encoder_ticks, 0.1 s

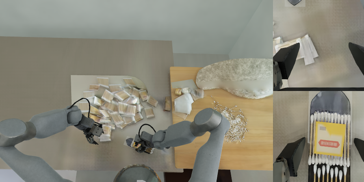R joints -154 -69 62 97 87 -6 8, 379 -23 9, 14 41 -90, 94 -33 0, 73. L joints 130 42 -60 -98 -40 -9 42, 375 209 145, -15 -40 -90, -94 34 1, 76. Camera -1 14 1424, 49 -1 -87, 1 -100 2
298,1265,2754,3147,3037,1984,2136,73,3533,2522,1367,930,1589,1951,2530,76

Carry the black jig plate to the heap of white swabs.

297,1266,2753,3146,3036,1986,2135,67,3533,2522,1367,930,1589,1951,2530,76
